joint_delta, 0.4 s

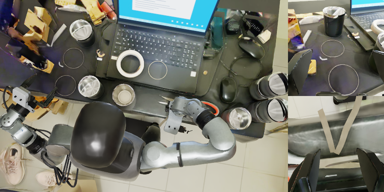R joints -98 -90 108 -30 -23 -31 52, 165 -189 35, -6 0 -100, 13 99 -1, 45. L joints 12 18 78 -41 -23 51 -82, 153 285 135, 90 -33 -28, -33 -94 4, 82. Camera 90 -81 1007, 11 2 -99, 22 -98 0

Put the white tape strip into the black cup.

R513506506510490499486501 L500500500500500500500501
